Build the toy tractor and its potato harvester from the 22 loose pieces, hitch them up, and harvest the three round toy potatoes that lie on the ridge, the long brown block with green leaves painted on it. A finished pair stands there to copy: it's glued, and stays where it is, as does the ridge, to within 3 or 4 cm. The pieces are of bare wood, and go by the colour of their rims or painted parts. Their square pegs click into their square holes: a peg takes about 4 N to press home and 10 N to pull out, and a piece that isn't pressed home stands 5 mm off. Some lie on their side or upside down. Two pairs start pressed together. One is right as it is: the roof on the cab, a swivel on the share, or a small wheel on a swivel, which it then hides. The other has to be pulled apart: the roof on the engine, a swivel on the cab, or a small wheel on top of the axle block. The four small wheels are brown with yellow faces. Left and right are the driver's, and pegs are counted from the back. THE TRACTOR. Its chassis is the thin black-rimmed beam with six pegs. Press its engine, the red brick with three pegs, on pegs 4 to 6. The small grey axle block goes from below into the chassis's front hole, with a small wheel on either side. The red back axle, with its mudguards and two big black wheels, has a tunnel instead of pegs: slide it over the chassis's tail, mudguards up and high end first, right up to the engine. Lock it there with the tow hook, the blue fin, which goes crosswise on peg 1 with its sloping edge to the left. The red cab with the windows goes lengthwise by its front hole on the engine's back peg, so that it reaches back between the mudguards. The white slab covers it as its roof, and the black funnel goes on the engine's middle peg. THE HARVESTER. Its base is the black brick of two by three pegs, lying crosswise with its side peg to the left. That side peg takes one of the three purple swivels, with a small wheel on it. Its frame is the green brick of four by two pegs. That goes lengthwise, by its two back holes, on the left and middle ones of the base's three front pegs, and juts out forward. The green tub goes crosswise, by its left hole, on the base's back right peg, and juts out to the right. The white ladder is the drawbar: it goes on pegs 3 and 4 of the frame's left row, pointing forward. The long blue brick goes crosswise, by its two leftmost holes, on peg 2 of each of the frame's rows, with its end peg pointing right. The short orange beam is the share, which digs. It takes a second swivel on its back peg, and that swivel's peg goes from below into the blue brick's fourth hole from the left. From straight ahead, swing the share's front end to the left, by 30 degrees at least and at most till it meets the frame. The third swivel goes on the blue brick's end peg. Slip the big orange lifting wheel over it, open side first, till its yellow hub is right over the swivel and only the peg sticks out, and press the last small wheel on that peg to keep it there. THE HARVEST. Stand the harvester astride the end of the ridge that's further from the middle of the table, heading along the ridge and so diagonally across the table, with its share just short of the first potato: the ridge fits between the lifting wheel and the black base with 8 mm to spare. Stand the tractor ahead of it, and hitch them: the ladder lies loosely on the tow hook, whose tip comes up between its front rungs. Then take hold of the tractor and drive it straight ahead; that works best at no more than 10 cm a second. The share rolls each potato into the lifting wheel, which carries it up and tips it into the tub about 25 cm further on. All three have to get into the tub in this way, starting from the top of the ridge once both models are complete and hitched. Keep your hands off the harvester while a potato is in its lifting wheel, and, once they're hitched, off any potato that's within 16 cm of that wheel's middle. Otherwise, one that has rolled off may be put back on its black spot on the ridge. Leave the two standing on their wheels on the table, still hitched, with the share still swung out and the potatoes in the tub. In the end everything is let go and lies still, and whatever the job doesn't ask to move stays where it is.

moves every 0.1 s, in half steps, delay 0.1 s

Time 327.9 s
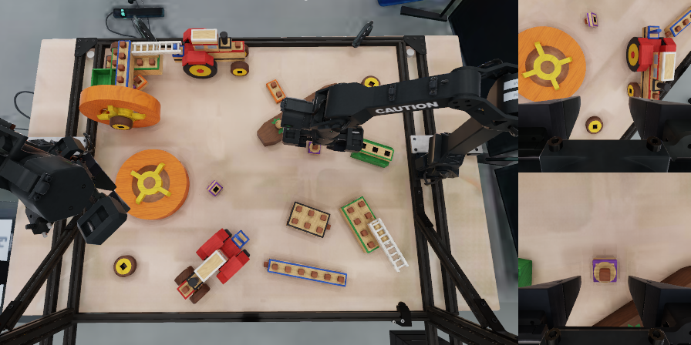C579 R535696304501600500401501512054 L437636262529595488563472428051

R502510501500498500500
R500508500
R500510500
R500510500
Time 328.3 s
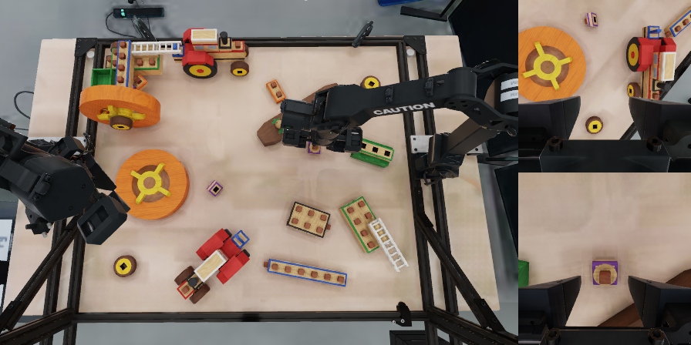C579 R535698304501600500401501512054 L437636262529595488563472428051

R501510498
R502510499
R502510501
R502512501
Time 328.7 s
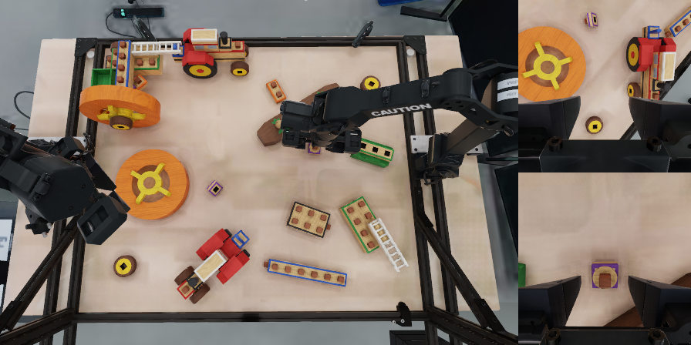C579 R535700304501600500401501512054 L437636262529595488563472428051

R500510500
R502510501
R502510501
R502508499
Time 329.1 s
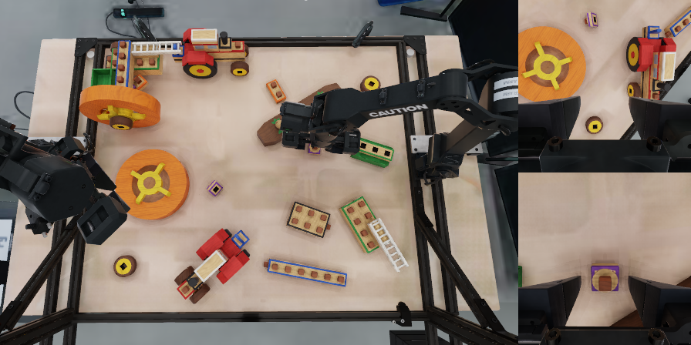C579 R535702304501600500401501512054 L437636262529595488563472428051

R501504498500500500460
R501500498500500500460
R501500498498500499460
R500500500500500500470
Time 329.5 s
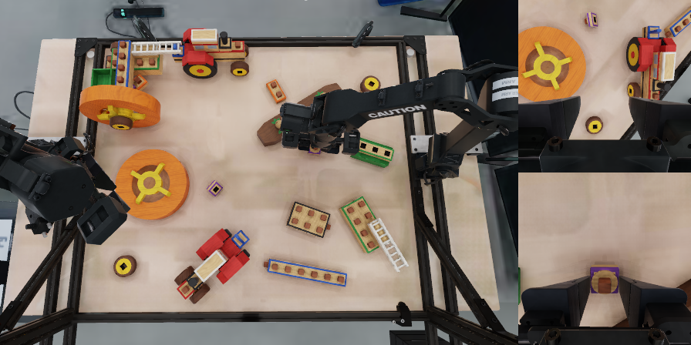C579 R535702304501600500401501512031 L437636262529595488563472428051

R500500500500500500470
R502500501500500500470
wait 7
R497474503
R494446505501498498490
R472428523500488500490
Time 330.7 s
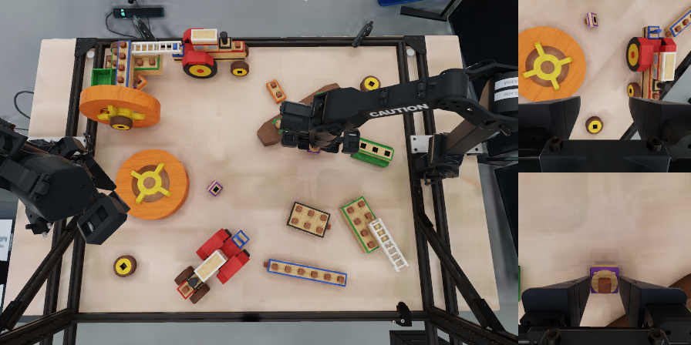C579 R535699304500600500401500512031 L437636262529595488563472428051

R458430538500478500490
R449430552501474502490
R451432552500472500490
R462440551500476500490
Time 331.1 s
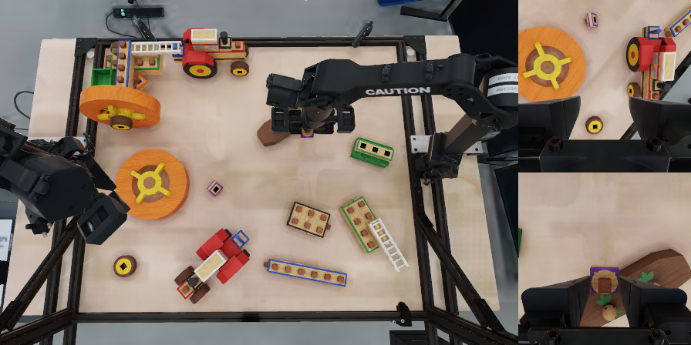C579 R527685312501600500400501498031 L437636262529595488563472428051

R470448545500478500490
R484472527500486500490
R493490510
hold
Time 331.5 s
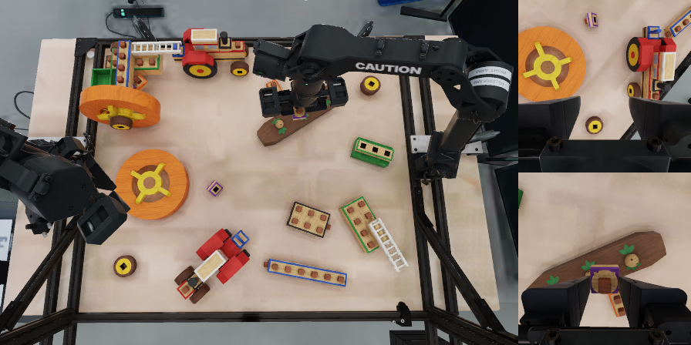C579 R522677319501600499401501485031 L437636262529595488563472428051

hold
hold
R493506508500496500490
R480518534502486501490
R462536564502472501490
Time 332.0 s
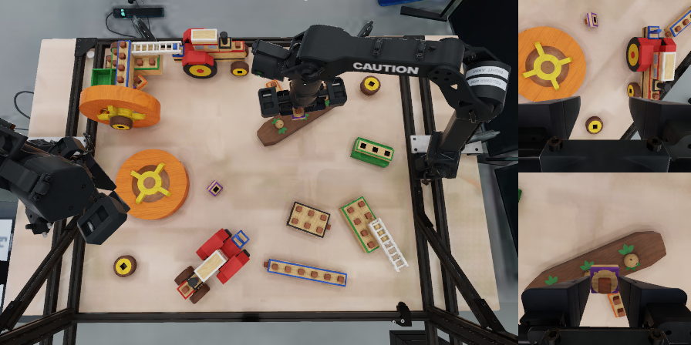C579 R521678320501600499401501483031 L437636262529595488563472428051

R456552587502464501490
R460560593502462501490
R471556583500466500490
R484540556500476500490
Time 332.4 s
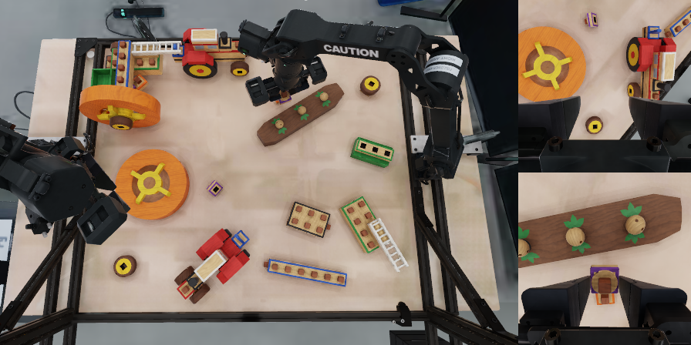C579 R513689336501600499408500461031 L437636262529595488563472428051

R493516525499490502490
R497502503
hold
hold
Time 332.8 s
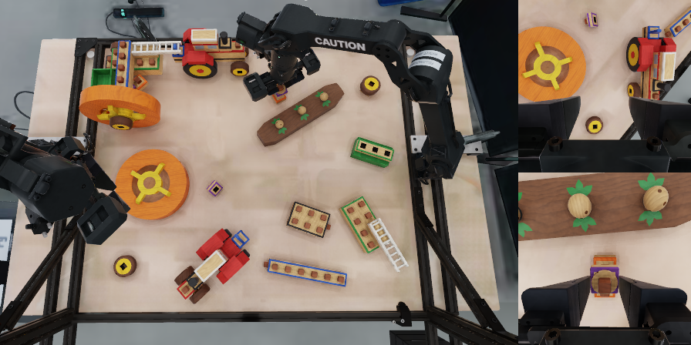C579 R512693341500600499411500454031 L437636262529595488563472428051

hold
R500502500
R498506499502502499490
R498508499
R498510499
R500510500
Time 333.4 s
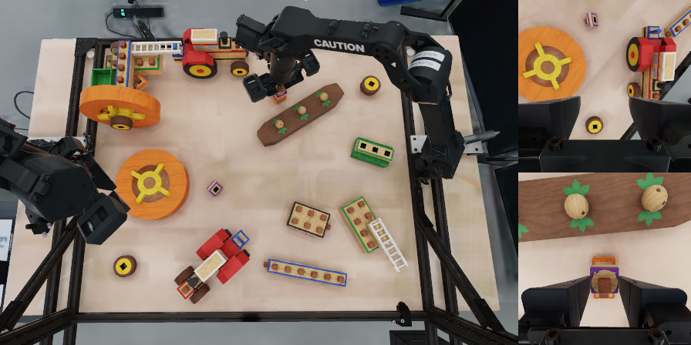C579 R512693341500600500411500455031 L437636262529595488563472428051

R500512500
R500510500
R501510498
R501506498
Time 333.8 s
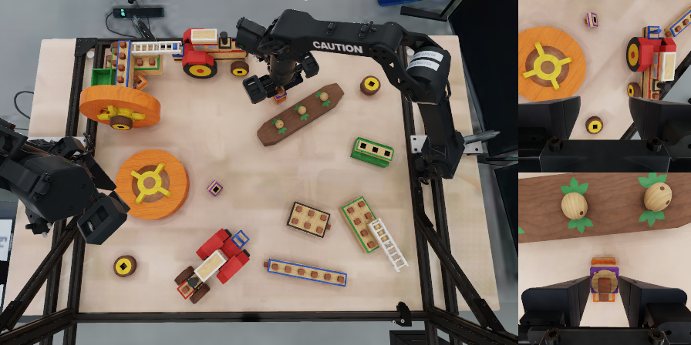C579 R512695341500600500411500455031 L437636262529595488563472428051

R501506498
R502504501
hold
hold
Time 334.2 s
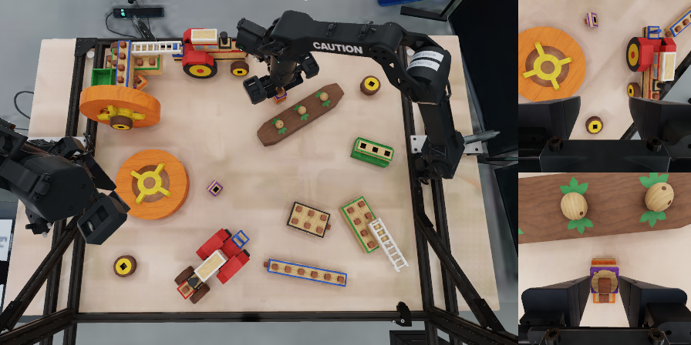C579 R512696341500600500411500455031 L437636262529595488563472428051

hold
R500498500
R502492501
R501494502
R501496502
R499500502
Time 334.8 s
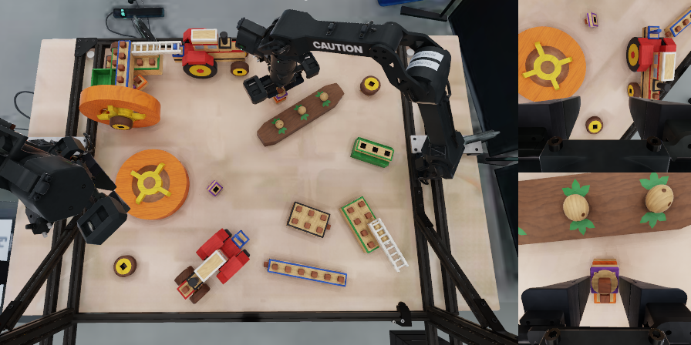C579 R512695341501600500411501455031 L437636262529595488563472428051

R499504502
R498506499
R500506500
hold
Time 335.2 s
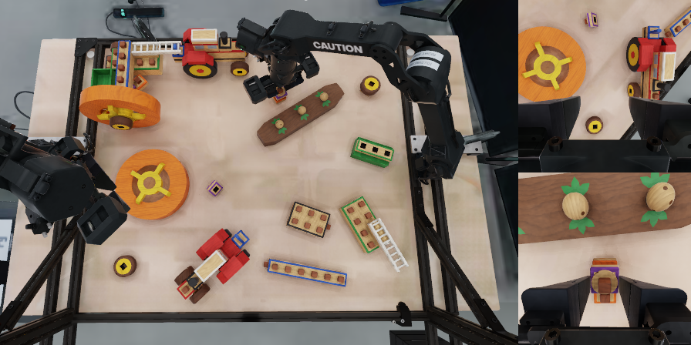C579 R512696341500600500411500455031 L437636262529595488563472428051

hold
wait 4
R500502500
R500504500500502500490
R502506501
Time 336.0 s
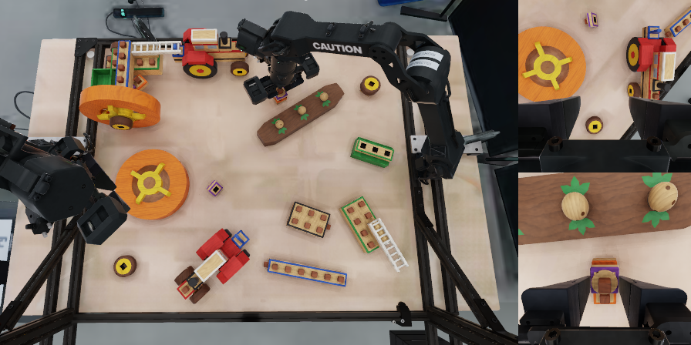C579 R512697341501600500411500455031 L437636262529595488563472428051

R500508500
R500510500
R501508498
R502510499
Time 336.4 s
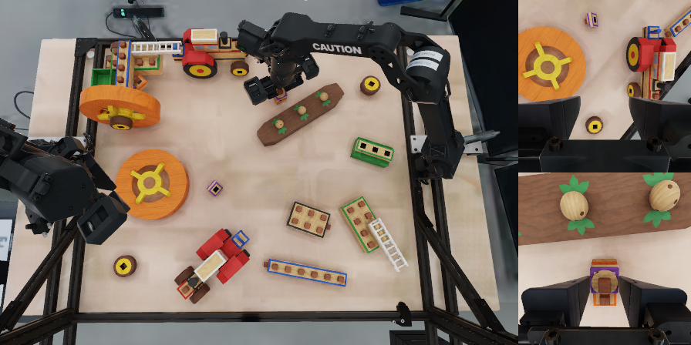C579 R512698341500600500411500455031 L437636262529595488563472428051

R502512499
R502510499
R502506499
R502506499
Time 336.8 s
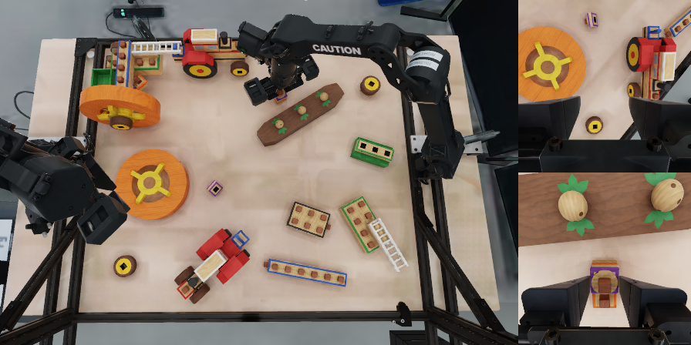C579 R512698341500600500411500455031 L437636262529595488563472428051

R501506498
R501506498
R501506498
R502506501
R502506501
R502506499
R501504498
R502506499
R500500500
R498492501502500501490
R498494501
hold
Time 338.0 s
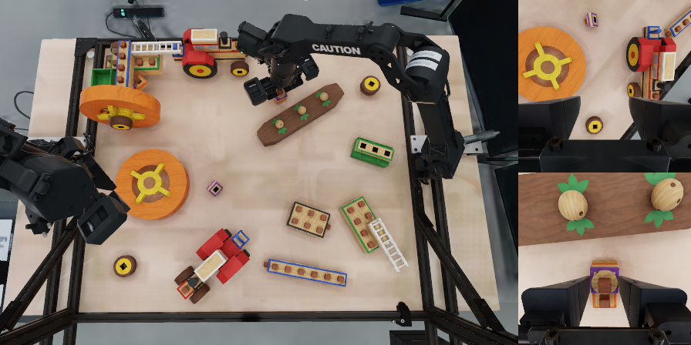C579 R512698341500600500411500455031 L437636262529595488563472428051

hold
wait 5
R499472498499498502490
R497442495
R485424481501484502490
